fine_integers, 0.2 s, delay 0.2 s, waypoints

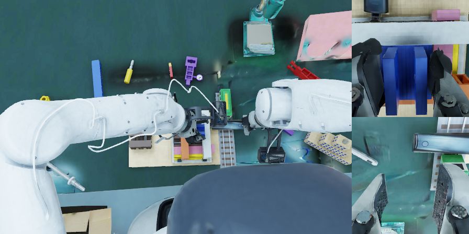R 366 -202 141, 1 0 -100, 4 100 0, 40. L 369 -39 132, -2 -50 -86, -100 4 0, 35. Camera 170 52 1050, 26 -2 -97, -7 -100 0
36625,-20237,14101,677,31331,9,4003,36877,-3930,13238,18807,-19557,5058,3484

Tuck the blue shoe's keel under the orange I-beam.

36636,-20166,14145,599,31326,-80,3954,36836,-3952,11968,18794,-19577,5050,2892
